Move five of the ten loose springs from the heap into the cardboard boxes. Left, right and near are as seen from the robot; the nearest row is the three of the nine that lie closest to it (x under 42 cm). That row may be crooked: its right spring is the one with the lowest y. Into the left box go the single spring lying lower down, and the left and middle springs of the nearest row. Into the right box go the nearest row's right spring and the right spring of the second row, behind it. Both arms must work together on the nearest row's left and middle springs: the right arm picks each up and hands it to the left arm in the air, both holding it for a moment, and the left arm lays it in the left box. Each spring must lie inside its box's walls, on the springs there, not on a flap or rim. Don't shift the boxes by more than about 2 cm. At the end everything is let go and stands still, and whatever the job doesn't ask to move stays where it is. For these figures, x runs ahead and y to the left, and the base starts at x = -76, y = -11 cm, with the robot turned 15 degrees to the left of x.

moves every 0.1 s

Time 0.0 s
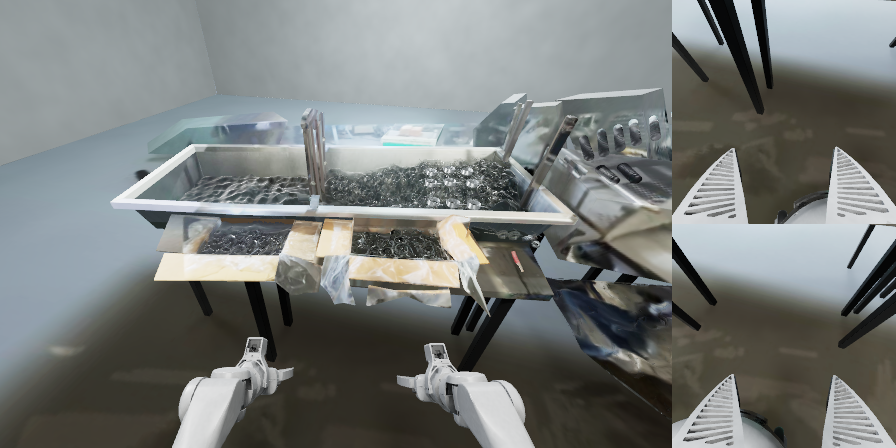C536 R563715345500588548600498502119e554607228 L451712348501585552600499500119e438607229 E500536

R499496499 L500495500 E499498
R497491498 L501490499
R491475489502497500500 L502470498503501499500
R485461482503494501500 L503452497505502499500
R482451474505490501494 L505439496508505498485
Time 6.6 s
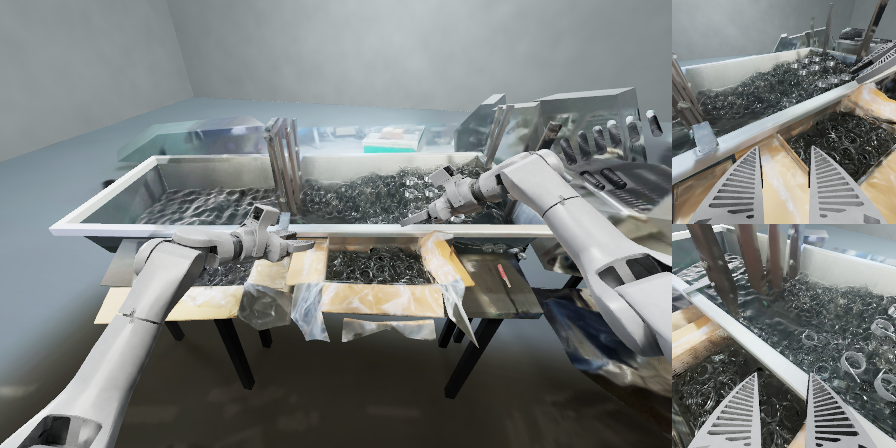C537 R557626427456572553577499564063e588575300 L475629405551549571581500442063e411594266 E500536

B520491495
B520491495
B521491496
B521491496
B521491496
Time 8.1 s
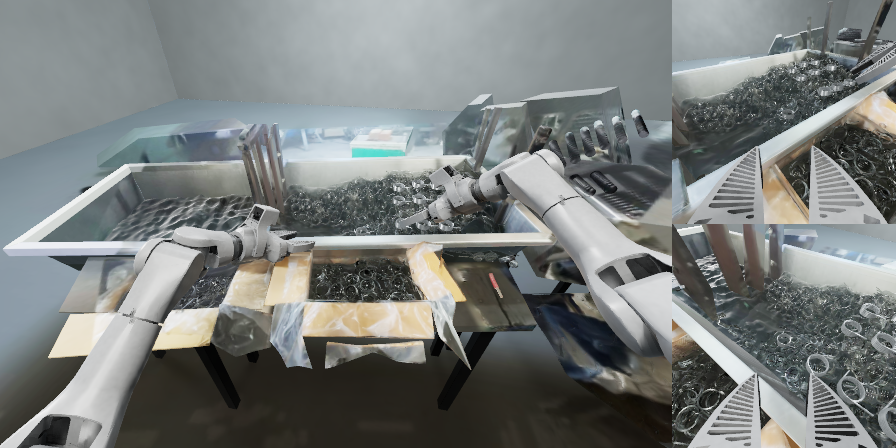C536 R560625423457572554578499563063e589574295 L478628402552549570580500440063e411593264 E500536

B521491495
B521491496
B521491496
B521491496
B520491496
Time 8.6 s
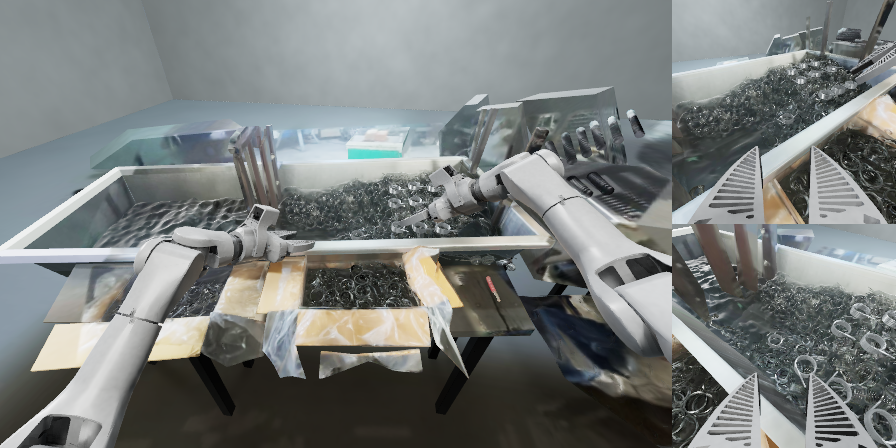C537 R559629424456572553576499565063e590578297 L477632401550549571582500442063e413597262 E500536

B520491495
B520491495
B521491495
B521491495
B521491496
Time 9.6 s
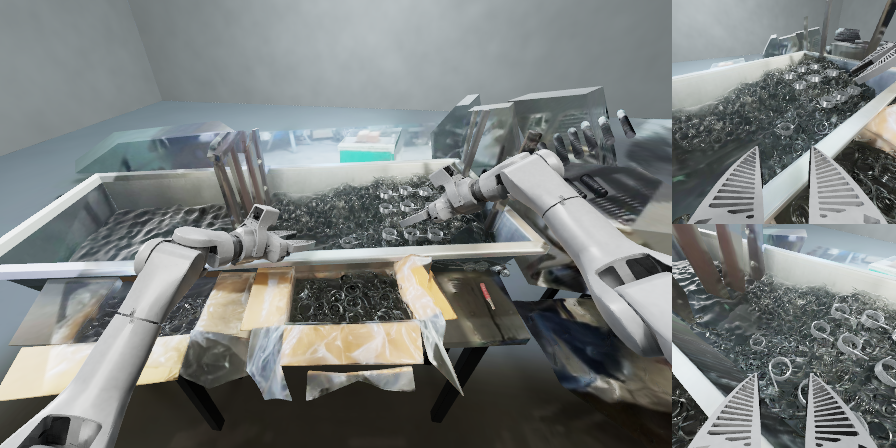C536 R557627427456572553576499565063e589576300 L476630404550549571582500442063e412594264 E500536

B521491496
B521492496
B521492496
B521492495
B521491495
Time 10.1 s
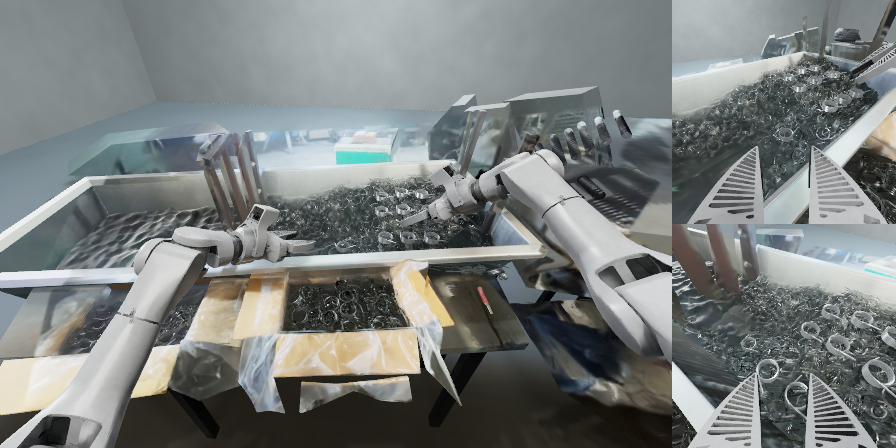C536 R556629431456572554577499564063e586578304 L474631409551549571581500441063e408596270 E500536

B521491495
B521491495
B521491496
B521491496
B521491496
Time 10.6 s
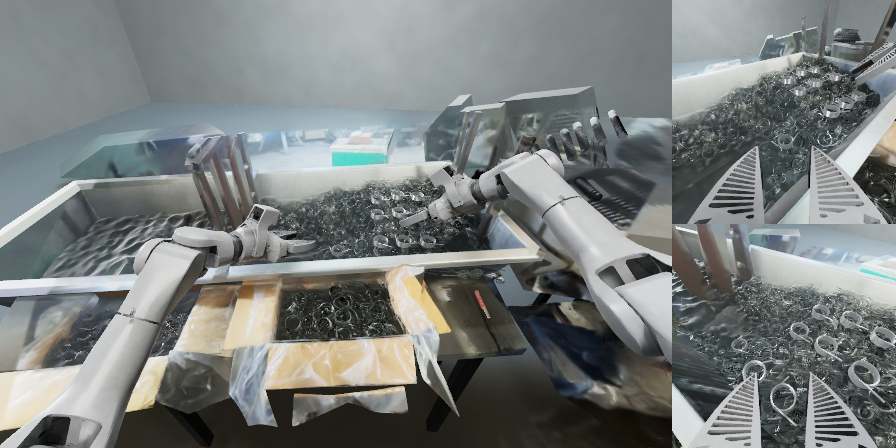C536 R559627429456572554577499564063e589576302 L477629407551549571581500442063e412594267 E500536

B521491495
B521491495
B521491495
B521492496
B521492496
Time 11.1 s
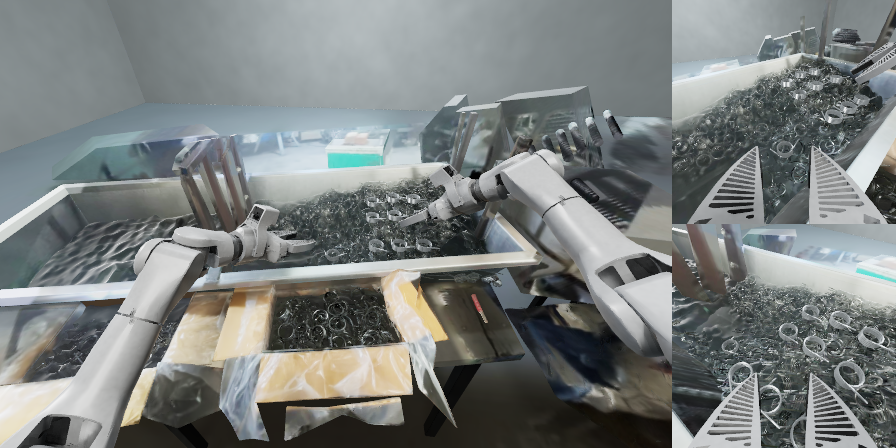C537 R562623427456572553576499565063e593572300 L480626404550549571582500442063e416591264 E500536

B521492496
B521491495
B521491495
B521491495
B521491495
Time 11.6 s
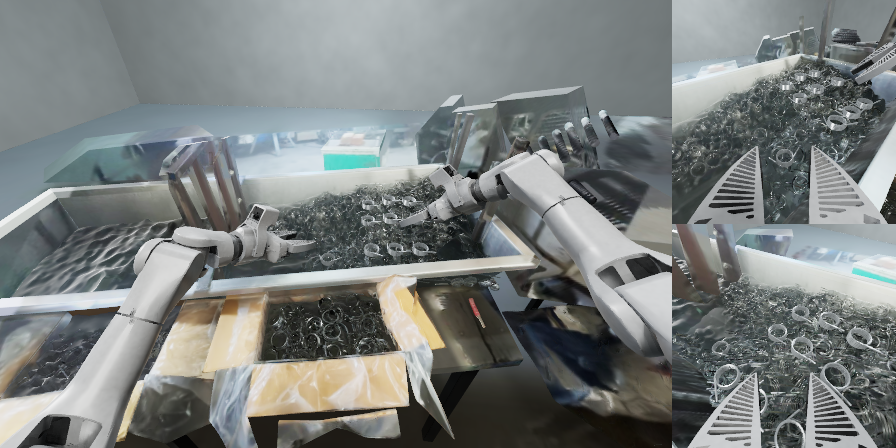C537 R557628429456572554577499564063e588577302 L475631407551549571581500442063e410596268 E500536

B520491496
B520491496
B520491496
B521491495
B521492495
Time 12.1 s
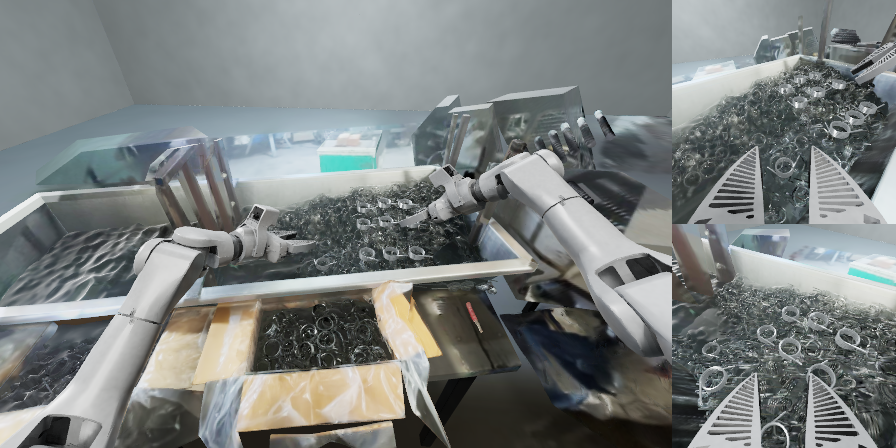C537 R558630426456572554577499564063e588579299 L476633405551549571581500441063e410598266 E500536

B521492495
B521492495
B521491496
B521491496
B521491496
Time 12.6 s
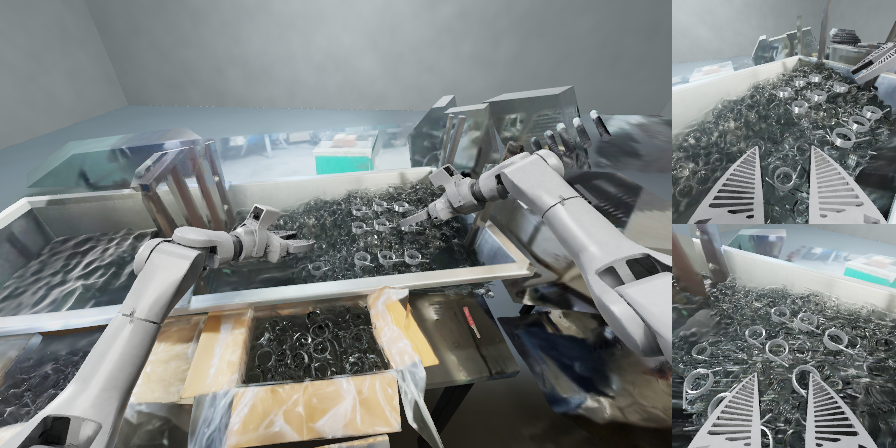C536 R558627427456572553576499565063e589576300 L476629405550549571582500442063e412594265 E500536

B521491495
B521491495
B521491496
B517493497
B512496498
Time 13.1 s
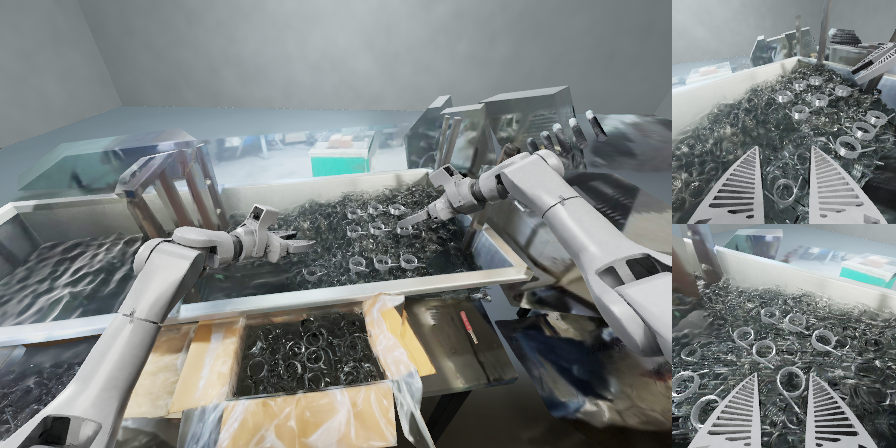C536 R561626426456572553577499564063e591575299 L479629404551549571581500442063e414594265 E500536

B508497499
hold
hold
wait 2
R500504502499501500500 L500504501499501501500
R500507505499502501500 L501509501499502502500
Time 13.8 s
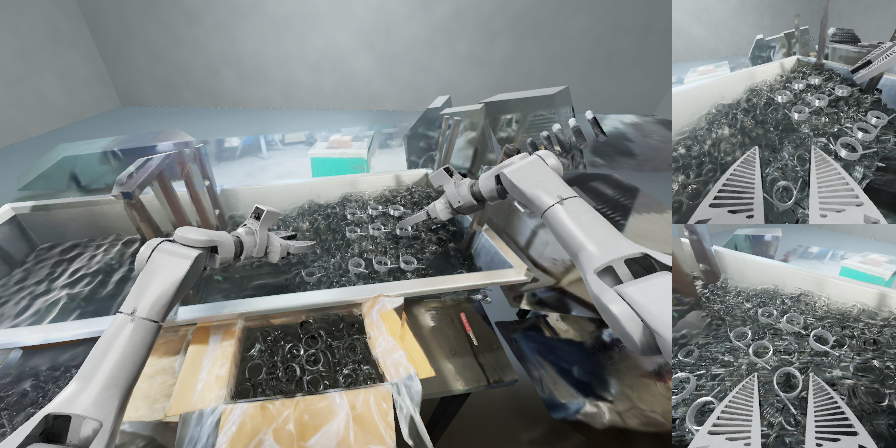C536 R557631426456572553577500564063e587579300 L475634403551550570581500441063e411596266 E500536

R498518511 L501519503495509508500
R496526515500502500500 L501528504491515514500
R493526513 L493527510492518519500
R492521510 L491526512492521520500
R495512506 L490521514494521520500
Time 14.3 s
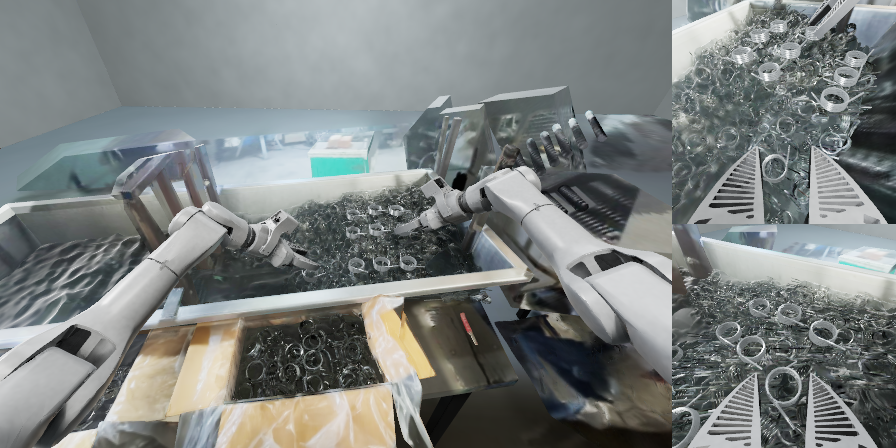C536 R555642431457573554578501562063e580578302 L479653401553574542556507418063e408580287 E500536

R497506504 L490515517496519519500
R500502502501500500460 L495509514498515515500
R500501501501500500460 L499505511499512511500
R501501500500500500460 L500503507500507506500
R501500500500500500460 L501500505
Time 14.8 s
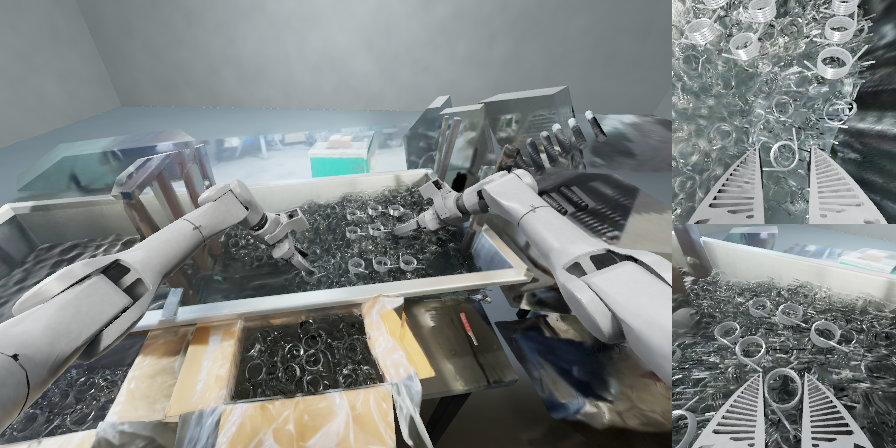C536 R554643432456572554578500563050e579578303 L477659405544585529536513407063e416567302 E500536

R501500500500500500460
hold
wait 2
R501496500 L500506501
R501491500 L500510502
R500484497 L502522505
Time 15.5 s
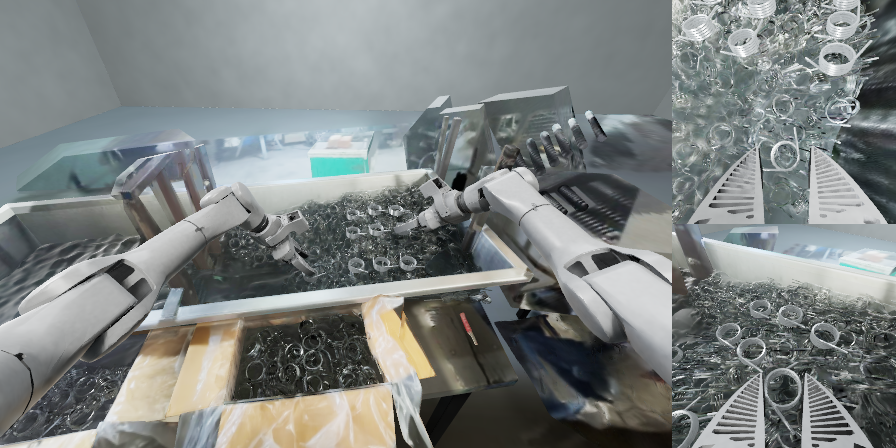C536 R554640432456572554578500563050e580578302 L477662406543585529535513407063e418567303 E500536

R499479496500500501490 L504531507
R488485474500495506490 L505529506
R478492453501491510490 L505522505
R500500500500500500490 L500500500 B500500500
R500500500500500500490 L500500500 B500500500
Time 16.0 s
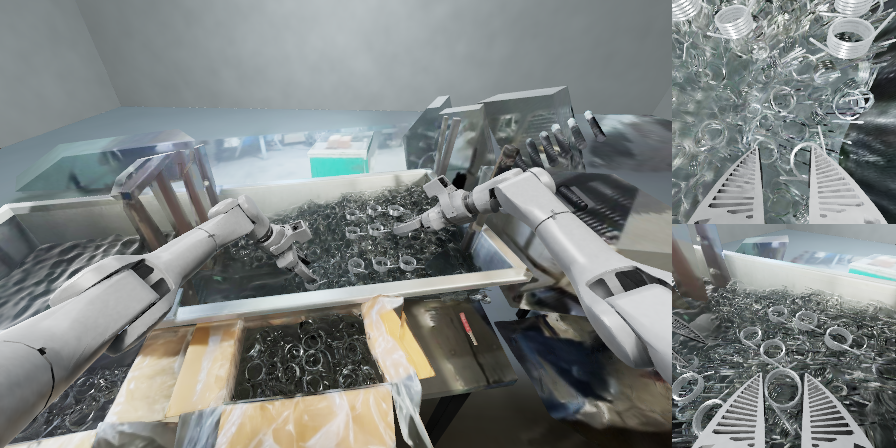C536 R550634425450569552574504567050e586582297 L478669407544585529535513407064e423567306 E500536

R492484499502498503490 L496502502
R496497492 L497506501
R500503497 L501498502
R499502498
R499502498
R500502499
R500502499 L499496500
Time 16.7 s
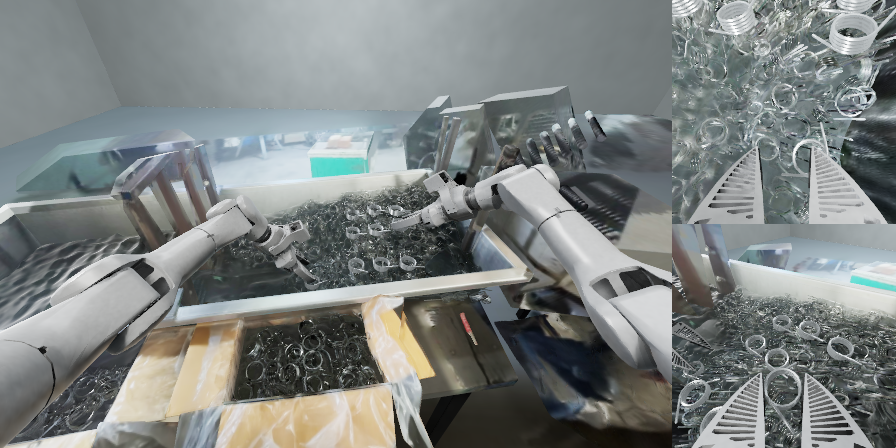C536 R549632424447567552573504568050e586582297 L477670408544585529535513407064e423567306 E500536

R500502499 L499494500
R499501499 L496486497
L495479495500499500500
L497483489497499498500
L500492483492499497500
